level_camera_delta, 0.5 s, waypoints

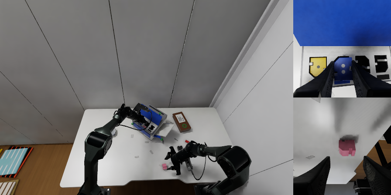R 155 927 258, -49 87 -7, 14 0 -99, 57. L -17 839 540, 44 84 32, 77 -17 -61, 27. Camera 985, 1 74 67, 100 -2 0

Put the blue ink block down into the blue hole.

R500500500500500500501 L501506500500500500490
